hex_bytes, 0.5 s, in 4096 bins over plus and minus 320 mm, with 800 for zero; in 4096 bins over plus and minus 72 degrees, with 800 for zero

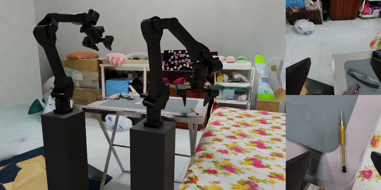R 237 250 1015, -3 94 33, 100 3 2, 86. L -231 2 1361, 33 62 71, 91 -1 -42, 86. Camera 294, 0 20 98, 100 0 0

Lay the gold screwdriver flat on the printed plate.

87581A8578178037C3383800800800800800800000
